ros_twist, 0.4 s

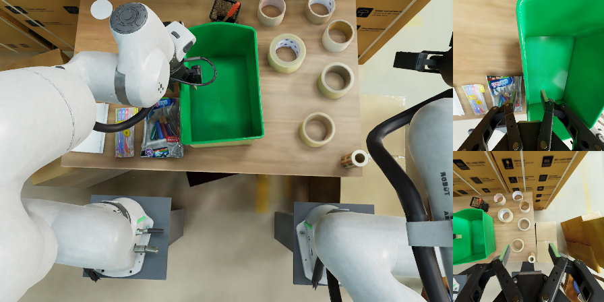R 349 -368 393, 48 0 -88, -2 -100 -1, 85. L 382 128 122, 1 -14 -99, 10 -99 14, 55. Camera 70 -4 957, 16 1 -99, 4 -100 0

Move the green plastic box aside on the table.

right_twist: {linear: {x: 0.000, y: 0.000, z: 0.000}, angular: {x: 0.00, y: 0.00, z: 0.00}}
right_gripper: {position: 0.085}
left_twist: {linear: {x: 0.000, y: -0.001, z: 0.000}, angular: {x: 0.00, y: 0.00, z: 0.00}}
left_gripper: {position: 0.056}
